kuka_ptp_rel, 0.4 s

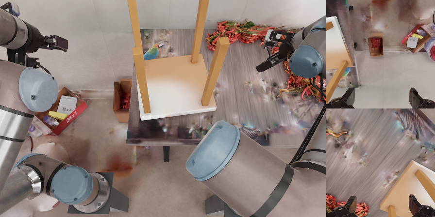R joints 51 -107 115 -103 -69 -75, 442 -367 284, 30 23 -93, -61 79 0, 88. L joints 72 -126 111 -103 -81 -14, 376 367 434, 51 0 -86, 1 100 0, 88. Camera -109 -3 984, 45 2 -89, 2 -100 -1

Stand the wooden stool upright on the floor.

R: PTP_REL {A1 3.92, A2 12.01, A3 3.27, A4 -4.93, A5 1.73, A6 -22.14}
